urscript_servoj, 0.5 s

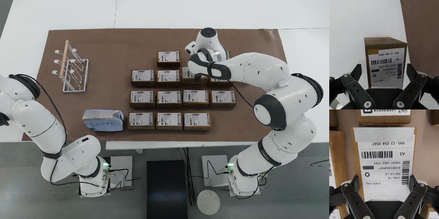R joints 14 8 9 -122 0 131 -63, 506 -164 75, -1 4 -100, 100 -1 -1, 79. L joints 32 35 28 -77 -21 93 82, 379 948 118, -8 -24 -97, -27 -93 25, 88. Camera -140 10 1135, 37 1 -93, -1 -100 -1
servoj([0.2437, 0.1320, 0.1644, -2.1207, -0.0026, 2.2947, -1.1070]) # right
rq_move(27) # right
servoj([0.5595, 0.6041, 0.4901, -1.3482, -0.3696, 1.6319, 1.4276]) # left
rq_move(1) # left

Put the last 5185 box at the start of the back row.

servoj([0.2473, 0.1704, 0.1593, -2.1643, -0.0244, 2.3759, -1.0772]) # right
rq_move(144) # right
servoj([0.5294, 0.5613, 0.4896, -1.4593, -0.3609, 1.7002, 1.4341]) # left
rq_move(0) # left
